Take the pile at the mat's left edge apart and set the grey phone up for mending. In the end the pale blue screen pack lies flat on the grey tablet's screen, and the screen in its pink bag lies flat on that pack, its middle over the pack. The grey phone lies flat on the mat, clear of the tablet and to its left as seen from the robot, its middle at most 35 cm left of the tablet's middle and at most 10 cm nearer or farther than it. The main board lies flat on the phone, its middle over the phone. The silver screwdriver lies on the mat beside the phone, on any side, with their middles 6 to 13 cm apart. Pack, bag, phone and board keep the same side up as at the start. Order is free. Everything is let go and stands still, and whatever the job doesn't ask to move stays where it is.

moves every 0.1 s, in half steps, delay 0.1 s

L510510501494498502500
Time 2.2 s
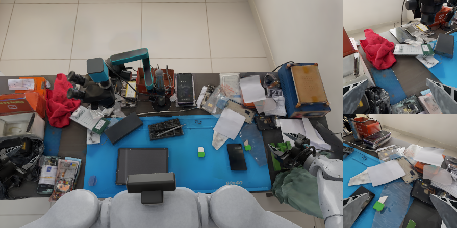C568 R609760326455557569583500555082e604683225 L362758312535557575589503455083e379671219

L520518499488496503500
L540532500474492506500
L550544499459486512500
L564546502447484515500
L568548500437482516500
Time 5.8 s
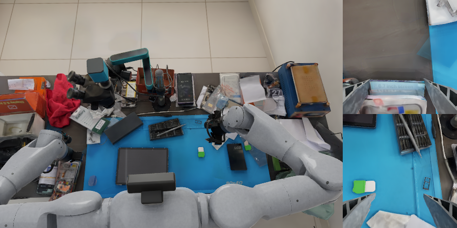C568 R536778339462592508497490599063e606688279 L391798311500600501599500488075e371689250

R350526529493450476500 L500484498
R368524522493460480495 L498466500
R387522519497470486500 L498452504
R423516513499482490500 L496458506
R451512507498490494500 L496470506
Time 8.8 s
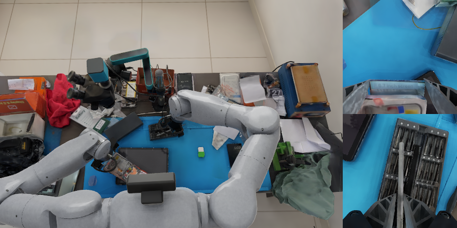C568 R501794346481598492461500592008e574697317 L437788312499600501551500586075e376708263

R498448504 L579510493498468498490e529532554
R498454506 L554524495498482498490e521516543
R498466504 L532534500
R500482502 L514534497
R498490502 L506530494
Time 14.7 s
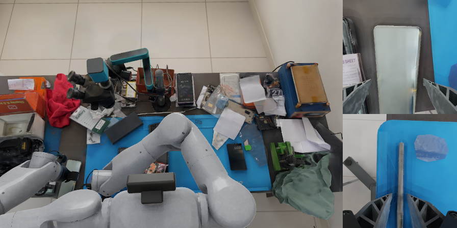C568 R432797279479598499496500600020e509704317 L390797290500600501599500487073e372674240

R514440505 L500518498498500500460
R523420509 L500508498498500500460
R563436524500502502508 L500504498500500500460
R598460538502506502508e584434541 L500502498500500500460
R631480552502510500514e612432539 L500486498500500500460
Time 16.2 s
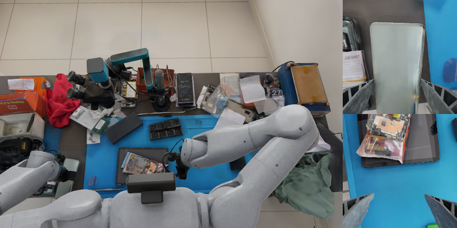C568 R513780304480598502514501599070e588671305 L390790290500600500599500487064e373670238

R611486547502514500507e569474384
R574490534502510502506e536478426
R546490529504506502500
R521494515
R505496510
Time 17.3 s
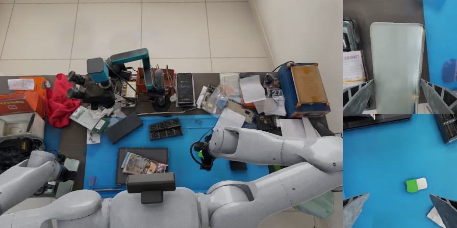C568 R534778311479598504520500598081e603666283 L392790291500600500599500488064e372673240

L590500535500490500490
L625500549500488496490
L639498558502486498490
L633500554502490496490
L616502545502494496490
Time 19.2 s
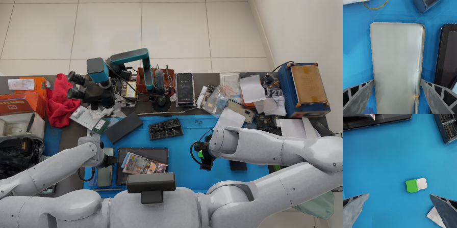C568 R534778312479598504521500598081e603666283 L428797305500600500600500503065e373701259

L502502498500500500505
hold
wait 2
L500488500
L500474500
L504446504
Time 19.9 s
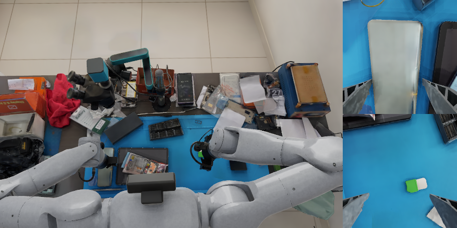C568 R534778312479598504521500598081e603666283 L429796304500600500600500503071e373701259

L508426504
L542438504502508500500
L570458500502514500500
L617480495502526498500
L637490492502534498500
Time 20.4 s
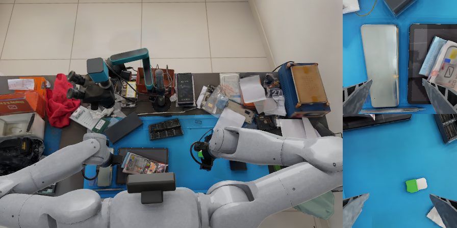C568 R534778312479598504521500598081e603666283 L438784304498600500600502497071e375702264

L653496487500538494500e573570623
L651496487500538496500e588528645
L625496493502532500500
L604494496502524500500
L568496498502514500500e566484576
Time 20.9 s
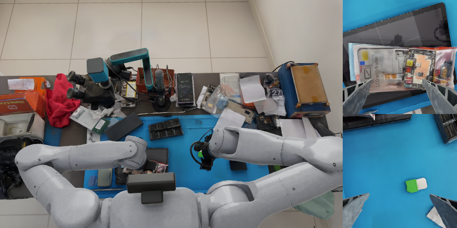C568 R534778312479598504521500598081e603666283 L474783300500600499595500469071e394714293

L544498501502508500500e545476555
L518500503
L506498502
hold
hold
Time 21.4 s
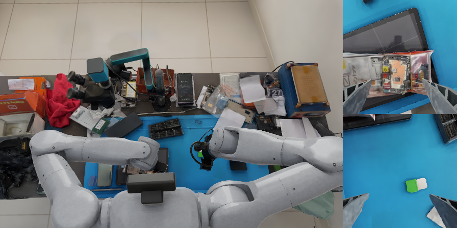C568 R534778312479598504521500598081e603666283 L480783300500600500594500465071e401712302

hold
L498512502500500500494
L498522502500500500494
L496530498500498502493e505480514
L496530498e507472520
L494524506
L496520504
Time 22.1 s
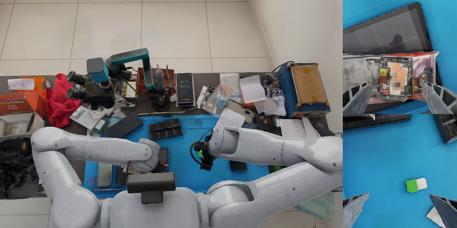C568 R534778312479598504521500598081e603666283 L480789300500600500594500466063e402709304

L500512500500500500460e505484510
L500504498498500500460e505482510
L500500500500502500460
L498502502500500500460
L500502500500500500460
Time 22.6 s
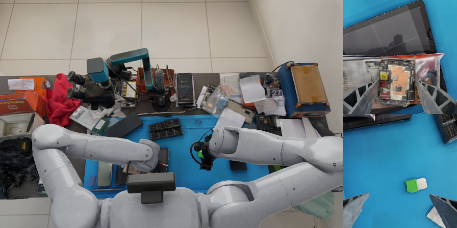C568 R534778312479598504521500598081e603666283 L479790300500600500594500466050e403707305

L500488500
L500476500
L500468504e503458516
L500468506e505448520
L500480508
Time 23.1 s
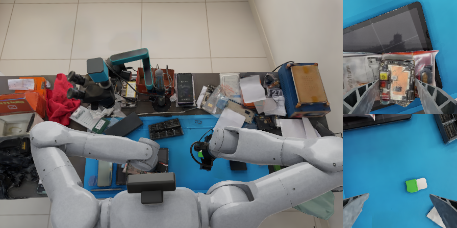C568 R534778312479598504521500598081e603666283 L479786300500600500594500466050e403703307

L500492504
hold
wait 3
L486500501
L474500502500496500490
L440502506500490500490
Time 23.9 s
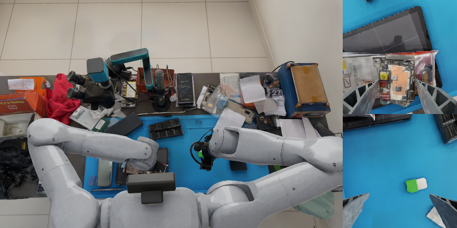C568 R534778312479598504521500598081e603666283 L478785300500600500594500466050e401699306

L411502509500484500490e425454447
L377502511500472502490e403446412
L359502516502466502490
L351502513500462500490
L353502511500462500490
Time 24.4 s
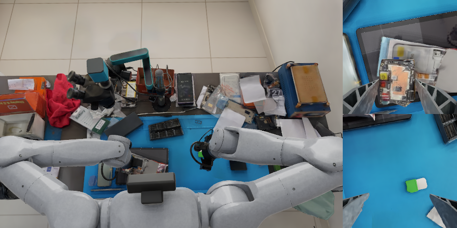C568 R534778312479598504521500598081e603666283 L452785303500600500599500485050e382691288

L377510511500470502490
L399518510500478502490
L444534505500490500490
L474546500
L494542496
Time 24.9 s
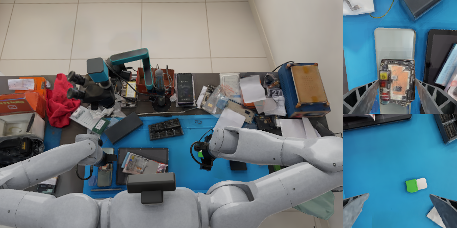C568 R534778312479598504521500598081e603666283 L429790305500600501600500503050e372688264

L496532496
L498516498
L500506498
hold
hold
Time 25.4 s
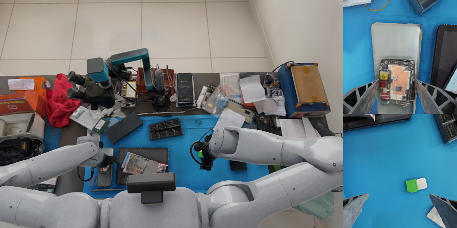C568 R534778312479598504521500598081e603666283 L428795305500600500600500503050e373689267

hold
hold
L498502500500500502514
L498502500500500502512
L500500500500500500510
hold
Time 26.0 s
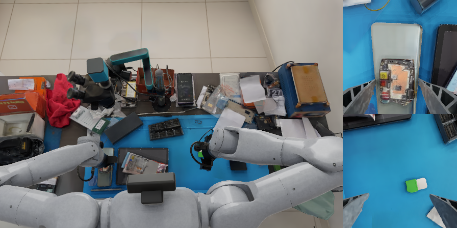C568 R534778312479598504521500598081e603666283 L428795305500600500600500503060e373689267

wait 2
L500488500
L500476500
L492450504
L484430503
L449432507502498500512
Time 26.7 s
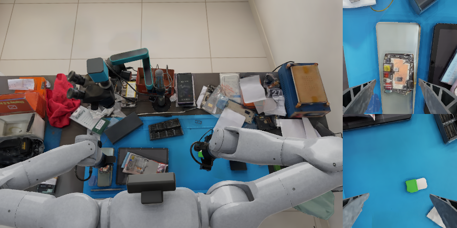C568 R534778312479598504521500598081e603666283 L427789304500600499600500503060e372688262

L417442507504498500512
L408454505504496500514
L414462505502496500509
L438474504502498500508
L460484506
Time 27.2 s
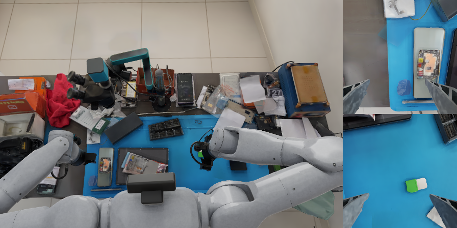C568 R534778312479598504521500598081e603666283 L408776304500600500600500503080e371686242

L484492503
L494496504
hold
hold
hold
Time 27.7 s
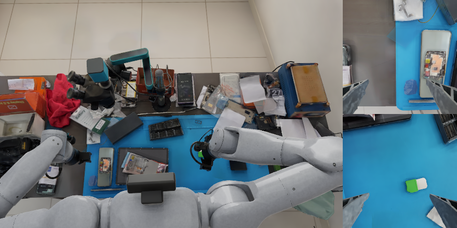C568 R534778312479598504521500598081e603666283 L406775304500600500600500503081e371686239

hold
hold
hold
hold
hold
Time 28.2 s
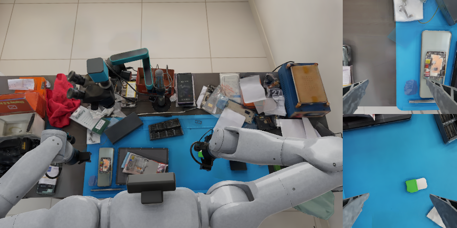C568 R534778312479598504521500598081e603666283 L406775304500600500600500503081e371686238

hold
hold
hold
hold
hold
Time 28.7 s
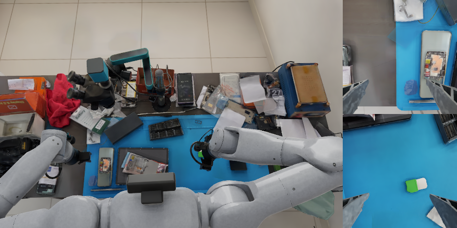C568 R534778312479598504521500598081e603666283 L406775304500600500600500503081e371686238

done
